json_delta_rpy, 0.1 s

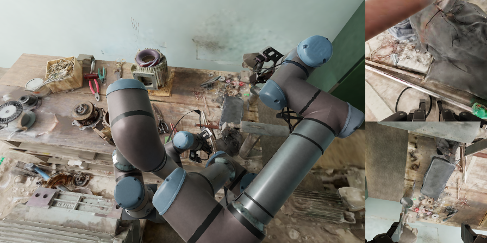R 367 -308 424, 48 -2 -87, 0 100 -2, 87. L 280 -112 20, 28 -47 -84, -86 -51 -1, 18. Camera -160 26 1009, 52 0 -85, -3 -100 -2

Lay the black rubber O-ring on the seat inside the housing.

{"left": {"position": {"x": 0.3, "y": -0.2, "z": -0.8}}}
